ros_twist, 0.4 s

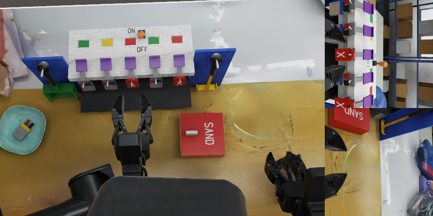R 218 -310 148, 77 4 -63, 1 -100 -5, 40. L 369 66 226, 96 1 -28, 1 -100 0, 41. Camera 96 1 1104, 27 -1 -96, -4 -100 0

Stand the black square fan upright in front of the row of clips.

right_twist: {linear: {x: -0.110, y: -0.099, z: 0.035}, angular: {x: -0.09, y: 0.20, z: 0.14}}
right_gripper: {position: 0.041}
left_twist: {linear: {x: 0.000, y: 0.000, z: 0.000}, angular: {x: 0.00, y: 0.00, z: 0.00}}
left_gripper: {position: 0.041}
